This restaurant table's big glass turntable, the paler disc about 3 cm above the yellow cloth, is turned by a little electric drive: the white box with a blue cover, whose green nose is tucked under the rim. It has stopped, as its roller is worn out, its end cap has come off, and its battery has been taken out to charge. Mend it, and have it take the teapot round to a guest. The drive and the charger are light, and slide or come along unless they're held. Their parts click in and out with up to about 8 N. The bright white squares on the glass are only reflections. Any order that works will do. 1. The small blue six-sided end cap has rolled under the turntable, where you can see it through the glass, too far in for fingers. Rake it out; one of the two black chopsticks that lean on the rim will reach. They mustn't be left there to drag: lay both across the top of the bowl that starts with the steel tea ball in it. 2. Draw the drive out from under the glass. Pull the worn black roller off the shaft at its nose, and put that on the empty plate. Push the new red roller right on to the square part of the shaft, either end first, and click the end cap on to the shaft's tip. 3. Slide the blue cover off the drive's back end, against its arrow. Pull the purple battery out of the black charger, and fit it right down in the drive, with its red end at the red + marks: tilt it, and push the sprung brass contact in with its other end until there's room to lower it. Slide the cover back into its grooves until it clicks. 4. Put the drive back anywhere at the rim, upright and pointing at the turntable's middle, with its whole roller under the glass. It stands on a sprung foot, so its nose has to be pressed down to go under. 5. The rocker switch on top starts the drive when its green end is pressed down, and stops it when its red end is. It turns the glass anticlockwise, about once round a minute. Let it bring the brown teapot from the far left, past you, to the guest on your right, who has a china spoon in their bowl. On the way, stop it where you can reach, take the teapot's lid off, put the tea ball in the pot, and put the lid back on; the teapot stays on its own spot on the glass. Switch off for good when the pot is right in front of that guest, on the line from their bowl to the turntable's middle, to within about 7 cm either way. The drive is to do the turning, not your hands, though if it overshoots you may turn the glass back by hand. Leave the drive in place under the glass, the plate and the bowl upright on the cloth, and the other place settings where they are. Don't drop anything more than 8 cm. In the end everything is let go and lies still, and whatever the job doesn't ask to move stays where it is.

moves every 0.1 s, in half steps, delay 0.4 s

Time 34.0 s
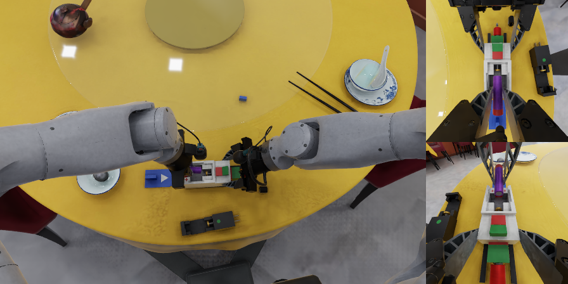C568 R508706312431572497496501600062e598600294 L487697311525597501503501400018e421588274

L510524499
L510528501
L506528499
L504526499
L502514500
